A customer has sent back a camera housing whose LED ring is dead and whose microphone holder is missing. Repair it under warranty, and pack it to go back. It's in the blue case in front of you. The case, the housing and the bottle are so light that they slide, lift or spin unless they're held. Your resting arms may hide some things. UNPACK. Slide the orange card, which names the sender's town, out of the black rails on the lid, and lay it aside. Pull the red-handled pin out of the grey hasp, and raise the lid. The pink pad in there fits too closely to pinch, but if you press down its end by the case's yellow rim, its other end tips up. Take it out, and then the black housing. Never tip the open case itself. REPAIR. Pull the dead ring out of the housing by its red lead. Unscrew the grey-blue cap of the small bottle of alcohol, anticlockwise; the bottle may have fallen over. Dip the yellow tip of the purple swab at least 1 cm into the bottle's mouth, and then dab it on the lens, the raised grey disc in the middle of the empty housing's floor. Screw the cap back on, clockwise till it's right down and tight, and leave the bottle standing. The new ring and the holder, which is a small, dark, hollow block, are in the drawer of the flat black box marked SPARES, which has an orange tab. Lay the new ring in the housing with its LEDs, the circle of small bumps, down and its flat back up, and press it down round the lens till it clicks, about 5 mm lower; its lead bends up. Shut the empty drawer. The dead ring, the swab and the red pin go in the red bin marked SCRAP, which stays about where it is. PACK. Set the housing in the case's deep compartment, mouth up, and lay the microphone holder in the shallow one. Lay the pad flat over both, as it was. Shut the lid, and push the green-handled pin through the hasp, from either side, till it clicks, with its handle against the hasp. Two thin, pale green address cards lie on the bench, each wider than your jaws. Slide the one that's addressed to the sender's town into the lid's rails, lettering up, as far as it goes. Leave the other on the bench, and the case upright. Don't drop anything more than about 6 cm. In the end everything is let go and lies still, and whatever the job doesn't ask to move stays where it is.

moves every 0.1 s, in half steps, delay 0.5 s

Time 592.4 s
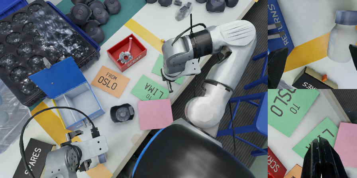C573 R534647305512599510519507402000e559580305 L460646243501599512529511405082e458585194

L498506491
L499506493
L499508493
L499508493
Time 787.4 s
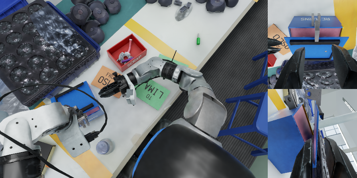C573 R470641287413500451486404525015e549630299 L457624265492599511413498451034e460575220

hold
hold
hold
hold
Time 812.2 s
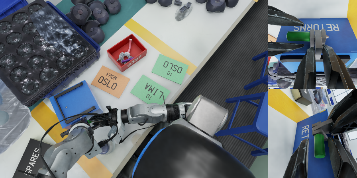C573 R462652265403518486478412543025e553643274 L456648265477590537414499450008e453593207

R522496505500500500513
R521494503
R518494503
R515494503
R513494502
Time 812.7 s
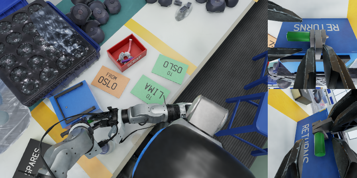C573 R463652265403518487478412542042e554643274 L456648265477590537414499450008e453593207

R513496502
R513496502
R513498502
R511496501
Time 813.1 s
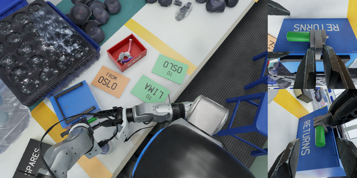C573 R466652266403519487477412542049e558642274 L456648265477590537414499450008e453593207

R511498501
R510498502
R510498502
R510498502
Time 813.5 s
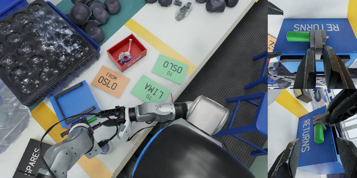C573 R469651267403518487478412542049e560641274 L456648265477590537414499450008e453593207

R511498501
R511498501
R511496501
R511498501
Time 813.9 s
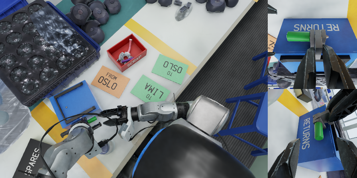C573 R470651267402518487478412542049e562640274 L456648265477590537414499450008e453593207

R507498502
hold
hold
hold
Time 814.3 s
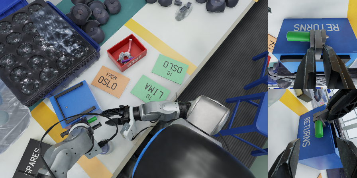C573 R472651267402518487478412542049e564640275 L456648265477590537414499450008e453593207

hold
hold
hold
hold
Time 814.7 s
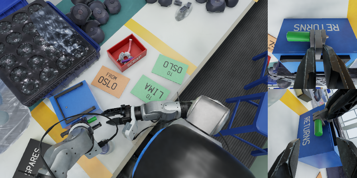C573 R473651268402518487478412542049e565639275 L456648265477590537414499450008e453593207

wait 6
R501504502500498497500e500498506
R506512508504494489500e501492523
R513524518507488478500e500482547
R519530534511482467500e499472567
R526534546512480458500e496458579
R532528559514482451500e495444583
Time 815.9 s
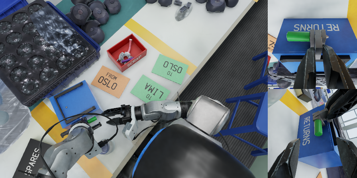C573 R473651268403518487478412543049e565639276 L456648265477590537414499450008e453593207

R540520569516484447500e492432583
R543506576518488448500e491422576
R548494578518492448500e492416565
R544482573518496453500e492418549
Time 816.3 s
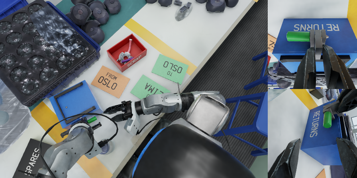C573 R476655271408533479462414534049e565635284 L456648265477590537414499450008e453593207

R539474564516500460500e493426535
R531474552513504468500e495440522
R518478537507504481500e498462513
R505486525505504493500e498482507
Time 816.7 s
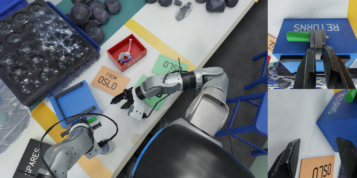C573 R484659283427563475432429519049e564623299 L456648265477590537414499450008e453593207

R496490520
R493490519504504502500
R493490519504504502500
R493492519507504502500
